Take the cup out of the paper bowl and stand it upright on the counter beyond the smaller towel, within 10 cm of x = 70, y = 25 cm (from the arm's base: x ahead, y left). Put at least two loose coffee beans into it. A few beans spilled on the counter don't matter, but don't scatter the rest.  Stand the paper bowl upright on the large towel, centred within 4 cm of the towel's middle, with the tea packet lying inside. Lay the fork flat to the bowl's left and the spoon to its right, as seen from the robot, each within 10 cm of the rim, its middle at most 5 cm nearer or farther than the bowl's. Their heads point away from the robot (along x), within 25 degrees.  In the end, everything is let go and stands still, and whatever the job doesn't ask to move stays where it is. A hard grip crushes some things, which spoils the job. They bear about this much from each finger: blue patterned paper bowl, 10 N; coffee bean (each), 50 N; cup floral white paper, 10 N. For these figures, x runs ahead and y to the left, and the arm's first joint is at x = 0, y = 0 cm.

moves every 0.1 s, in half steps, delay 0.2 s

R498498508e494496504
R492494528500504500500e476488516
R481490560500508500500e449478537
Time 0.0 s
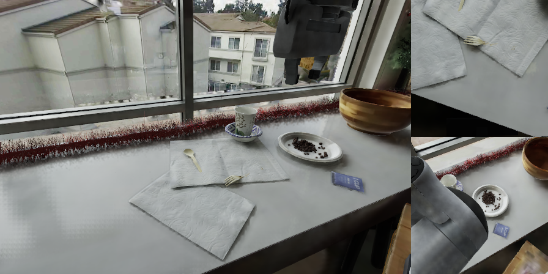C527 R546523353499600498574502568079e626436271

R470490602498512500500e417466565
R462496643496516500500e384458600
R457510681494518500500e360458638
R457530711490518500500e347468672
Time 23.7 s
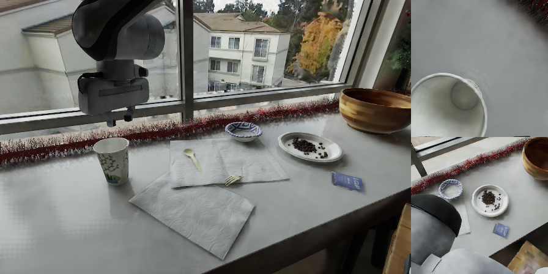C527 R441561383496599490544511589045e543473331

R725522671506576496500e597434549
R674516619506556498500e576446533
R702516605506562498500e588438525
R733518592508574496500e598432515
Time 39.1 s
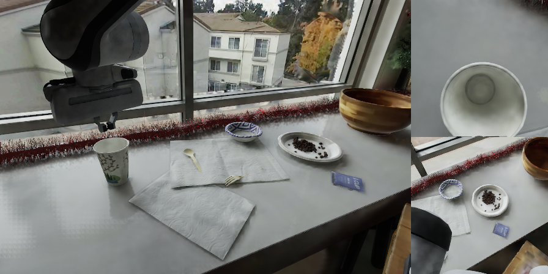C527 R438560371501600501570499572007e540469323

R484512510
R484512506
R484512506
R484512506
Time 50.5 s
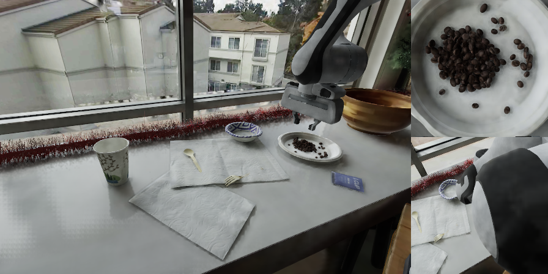C527 R584575418500600500554500416047e597443337

R500504502
R500504500
R500504500
R498524502498504498482
R498542504498506498482
R496560504500510498500
R494576506500512500508
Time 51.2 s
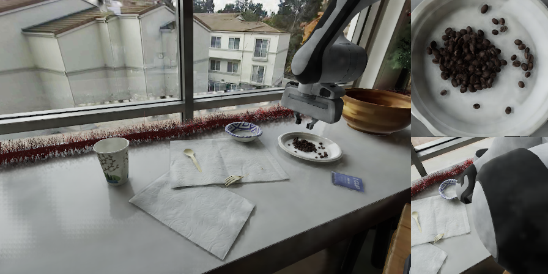C527 R584575418500600500553500415027e597443337

R494584506500512498500
R494586508500512498500
R494582508500510498500
R496574510
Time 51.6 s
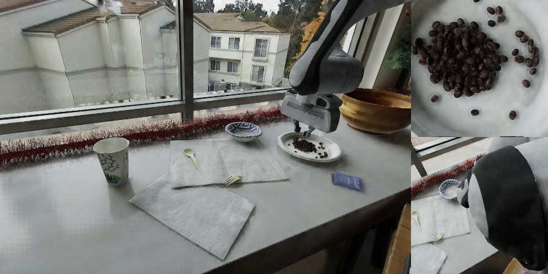C527 R584584418500600500548500412027e596447342

R498562510
R500550510
R500542510
R500536508
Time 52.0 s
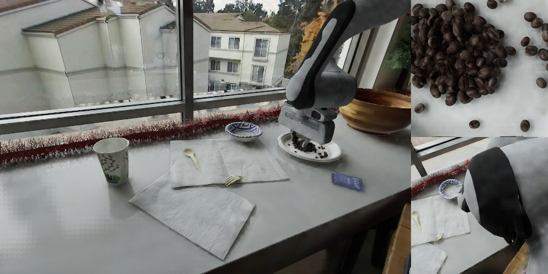C527 R584593418500600500545500410027e595452349

R500530508
R500528506
R500528506
R500528506
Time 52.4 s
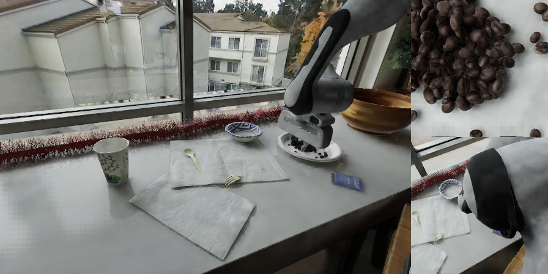C527 R583597418500600500544500410027e595455352

R500530504
R500524504
R500520504
R500514506
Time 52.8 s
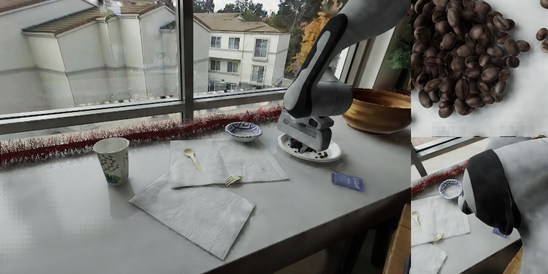C527 R583599418500600500544500410027e594456353

R500510506
R500510506
R502510504
R502510502
R502510502
R502510502
R502510502
R502510502
R502510502
R500508502
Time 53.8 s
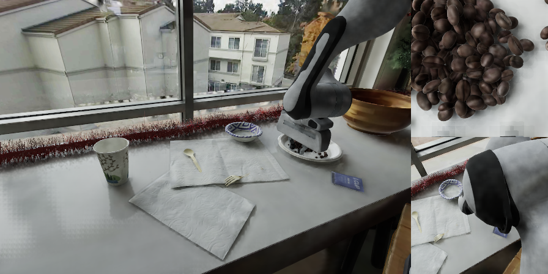C527 R583600418500600500544500410027e594457354

R500506502
hold
hold
hold
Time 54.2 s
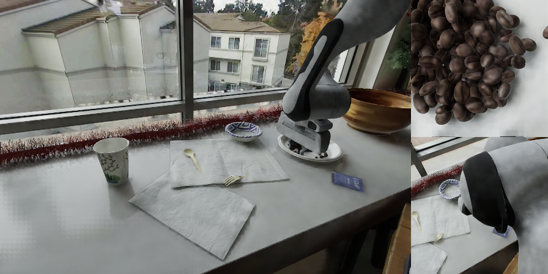C527 R584601418500600500544500410027e593458354

R500500502
R500498502
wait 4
R502498500498500500479
R500498500498500500479
R500498498498500500490
hold
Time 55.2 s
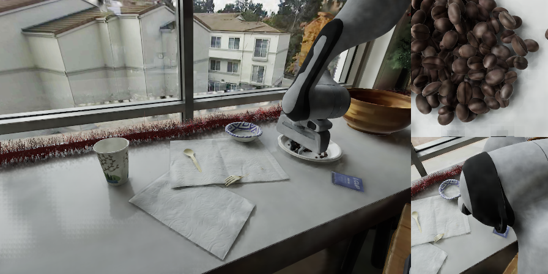C527 R583601419500600500544500410012e593458354

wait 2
R500486498
R500472498
R500442498
R502412496
R502380494
R502358488
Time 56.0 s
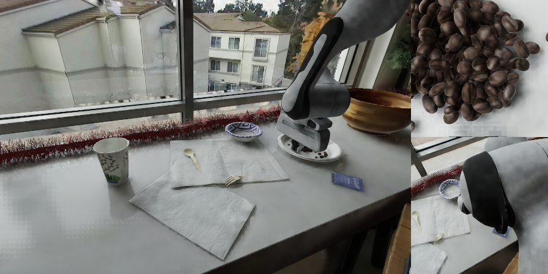C527 R583599420500600500544500410007e593457353

R504366480
R504384472
R506424468
R506458468
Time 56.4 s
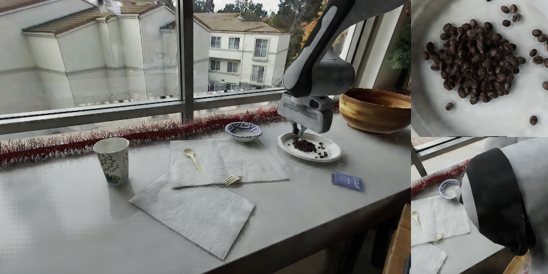C527 R583583423500600501544501410007e595449345

R508482470
R508492472
R506494478
R504490486
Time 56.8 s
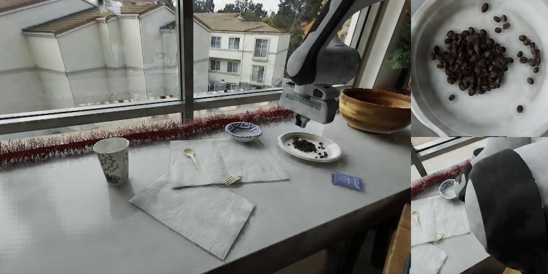C527 R583577421500600500544500410007e596444339

R504488488
R504488490
R504488490
R504488490
R504488490
R504488490
R504488490
R502492492
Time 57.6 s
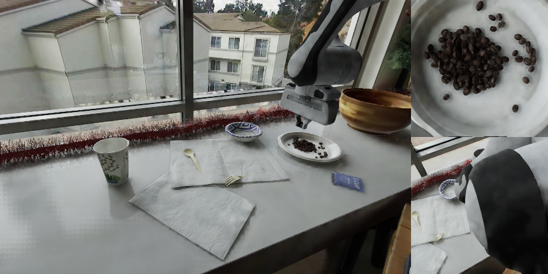C527 R583577420500600500544500410007e596444339

R502494494
hold
hold
hold
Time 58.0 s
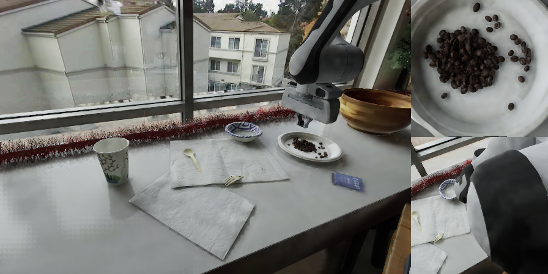C527 R583575419500600500544500410007e596443337

hold
R488500506500494500500e496502504
R454496519500480500500e484508510
R399492536500458500500e464518519
R331486555500432500500e440530529
R265484564500410500500e413546539
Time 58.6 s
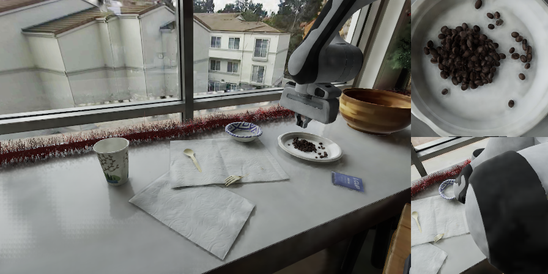C527 R581575419500600500548500412007e594443337

R205488558500392500500e389562544
R275504545500418500500e411558543
R248508524498410498500e397568540
R220508498498396498500e384578530
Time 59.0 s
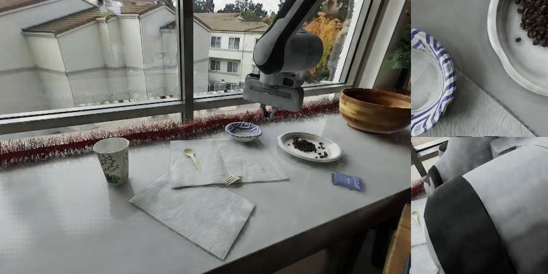C527 R554569423500600500576500435007e586445337

R284510503498418498500e408568529
R236502466500406500500e390578512
R211500426500394500500e378586496
R279504445500416500500e404572501
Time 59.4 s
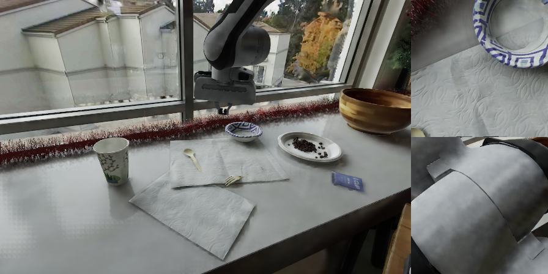C527 R510566419500600500598500480007e570452338

R255502406500412500500e394582484
R258502378500406498500e392586474
R254498352500398498500e391592462
R318504393500426500500e416578475
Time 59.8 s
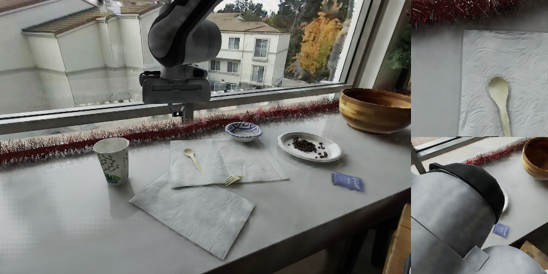C527 R474563402500600500597500526007e556459333

R344508398500434500500e424576473
R381512422500444500500e440570481
R411512451500456500500e452562491
R440514479500472500500e466550501
